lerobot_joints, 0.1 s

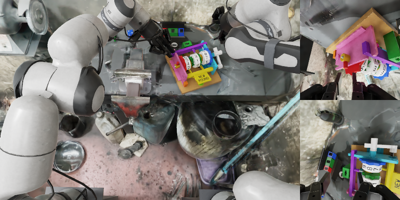R joints -62 29 65 -119 -35 154 89, 679 -265 230, 42 16 -89, -82 -35 -45, 54. L joints -15 59 -1 -60 -51 97 -60, 636 -90 139, -39 -70 -60, 87 -49 2, 23. Camera 72 -2 922, 39 0 -92, 2 -100 1
{"right_j1.pos": -61.6, "right_j2.pos": 29.5, "right_j3.pos": 65.2, "right_j4.pos": -119.2, "right_j5.pos": -35.1, "right_j6.pos": 153.8, "right_j7.pos": 89.3, "right_grip.pos": 62, "left_j1.pos": -15.1, "left_j2.pos": 58.7, "left_j3.pos": -1.2, "left_j4.pos": -59.8, "left_j5.pos": -51.1, "left_j6.pos": 97.4, "left_j7.pos": -59.7, "left_grip.pos": 26}

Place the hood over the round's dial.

{"right_j1.pos": -54.2, "right_j2.pos": 33.8, "right_j3.pos": 62.4, "right_j4.pos": -111.0, "right_j5.pos": -36.4, "right_j6.pos": 145.9, "right_j7.pos": 84.7, "right_grip.pos": 62, "left_j1.pos": -11.5, "left_j2.pos": 53.5, "left_j3.pos": -2.6, "left_j4.pos": -66.7, "left_j5.pos": -54.0, "left_j6.pos": 97.0, "left_j7.pos": -53.2, "left_grip.pos": 33}
